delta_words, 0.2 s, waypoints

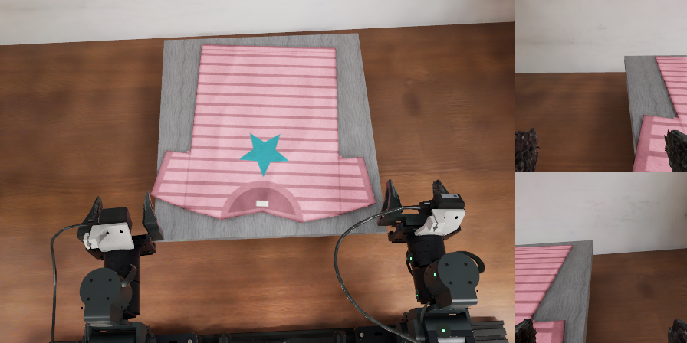R 268 715 247, -2 7 100, 100 6 2, 80. L -246 718 222, -13 9 99, 99 4 12, 80. Camera 911, -1 93 36, 100 1 0

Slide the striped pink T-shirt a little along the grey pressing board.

R left 18 down 12 away 27 tipnear 5 ccw 7 tipright 4 close 5 L right 20 down 8 away 31 tipnear 5 cw 7 tipleft 2 close 3
